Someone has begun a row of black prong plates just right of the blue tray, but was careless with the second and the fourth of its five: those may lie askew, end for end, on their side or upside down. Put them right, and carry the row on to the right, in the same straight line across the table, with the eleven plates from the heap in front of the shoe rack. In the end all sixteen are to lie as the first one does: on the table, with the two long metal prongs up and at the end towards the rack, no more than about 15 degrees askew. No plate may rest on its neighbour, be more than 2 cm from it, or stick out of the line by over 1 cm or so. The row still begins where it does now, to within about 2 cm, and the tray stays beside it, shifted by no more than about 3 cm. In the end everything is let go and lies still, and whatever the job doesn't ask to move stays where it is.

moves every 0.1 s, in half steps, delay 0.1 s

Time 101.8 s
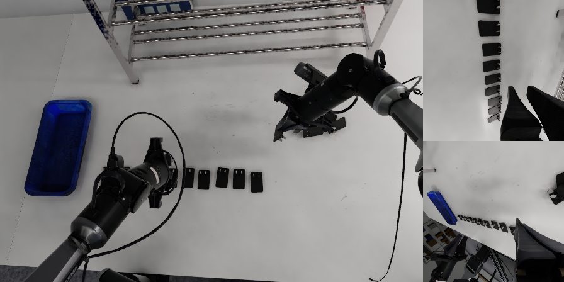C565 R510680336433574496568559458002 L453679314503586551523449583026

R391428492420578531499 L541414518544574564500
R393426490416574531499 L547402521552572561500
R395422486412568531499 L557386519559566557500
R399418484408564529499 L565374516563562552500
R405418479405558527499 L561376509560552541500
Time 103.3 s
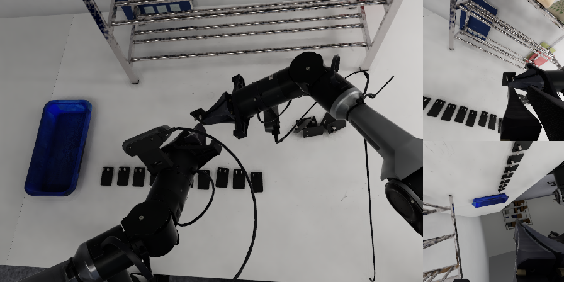C565 R476657330411546495498486401002 L473644320514545588589454509026

hold
hold
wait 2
L495506514
L488508529498498498500
L492514539
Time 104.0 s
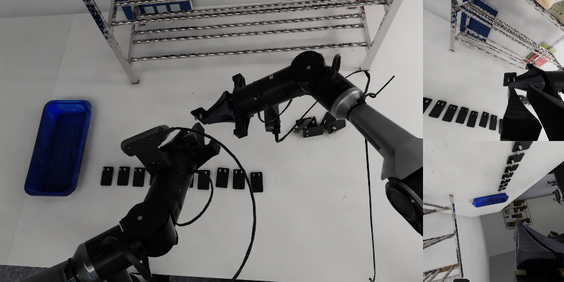C565 R477657330411546495498486401002 L472644322513545589589455510026

L504522542
L512528541
L512528541
L514524535
L514522529498502496500
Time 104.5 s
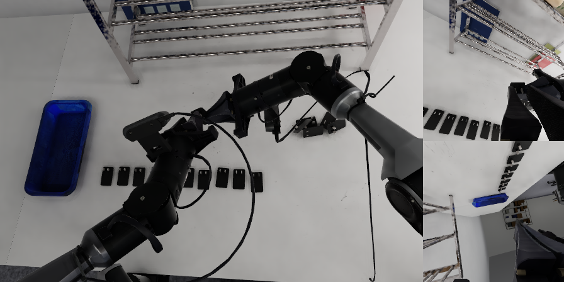C565 R477657330411546495498486401002 L472648329513545588589456509026

L511516519
L509510512
L506508506
L504508506
L504508506
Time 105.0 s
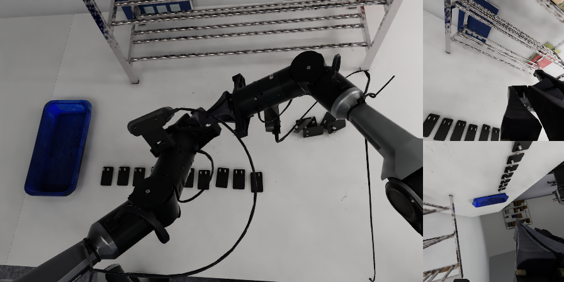C565 R477657330411546495498486401002 L473649331514545588589455508026

L504508506
L504506504
hold
hold
hold
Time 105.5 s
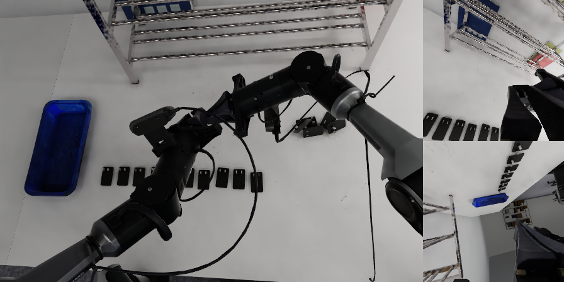C565 R477657330411546495498486401002 L473650331514546588589455509026

hold
hold
L500498500500500500482
L500498500500500500482
L500498500500500500492
L500500500500500500495
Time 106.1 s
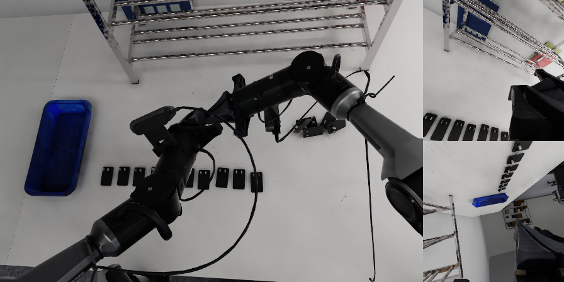C565 R477657330411546495498486401002 L474650332515546588588454509014

L500500500500500500495
L498500500500500500495
L498500500500500500504
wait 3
R500500500500500500523
R500502500500500500523
R500500500500500500514
hold
hold
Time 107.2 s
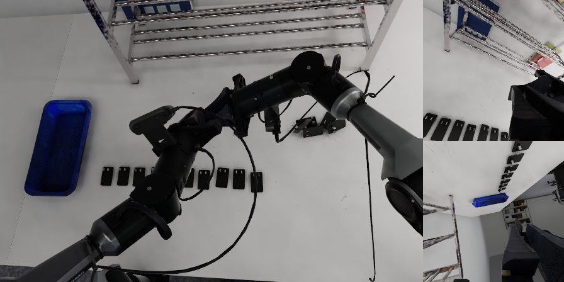C565 R477657330411546495498486401023 L473650332515546588588454509014

hold
R516492503
R534482504
R569492514522496493500
R593508523543492486500
R606542530573482472500 L499490484
R610570532590474463500 L496482468
